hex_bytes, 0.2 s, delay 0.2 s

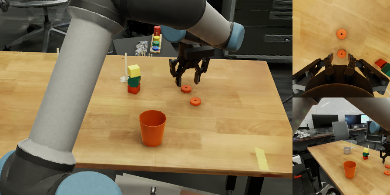R 145 720 1123, -1 100 0, -96 -1 -29, 55. Camera 757, 0 58 82, 100 0 0

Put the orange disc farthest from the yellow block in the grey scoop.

7FE7FE81C8008008005B4
